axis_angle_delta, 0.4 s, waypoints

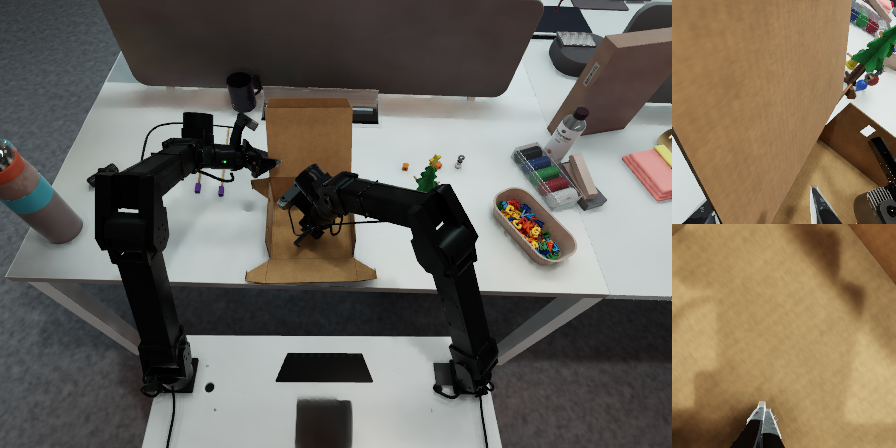R 350 39 15, 22 28 -93, 79 -61 0, 0. L 470 134 139, 33 -85 -40, -77 -49 41, 41. Camera -182 -1 871, 54 -2 -84, 0 -100 3

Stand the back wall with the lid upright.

right position: -0.2 -0.1 -0.3; rotation: -0.68 0.73 0.01 0.8; gripper: 0.0
left position: -1.9 -0.9 0.8; rotation: 0.07 -0.87 -0.49 5.3; gripper: 4.0
